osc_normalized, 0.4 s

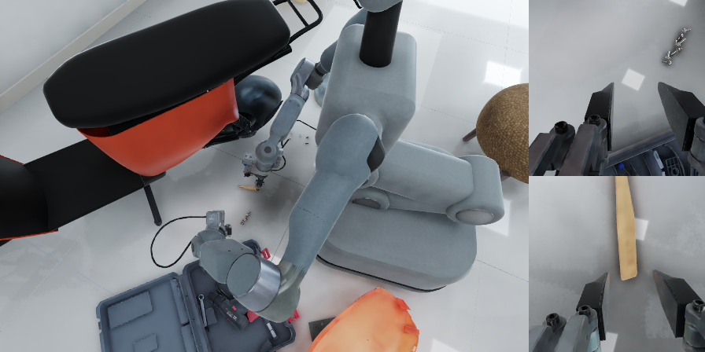R 287 0 31, 12 1 -99, 8 -100 0, 37. L 358 269 147, 14 -51 -85, -96 -28 0, 36. Camera 94 626 1244, 13 -49 -86, -96 -27 1

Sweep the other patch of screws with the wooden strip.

[0.006, 0.011, -0.007, 0.000, 0.000, 0.000, 0.29, 0.004, 0.030, 0.012, -0.009, 0.004, -0.031, 0.30]
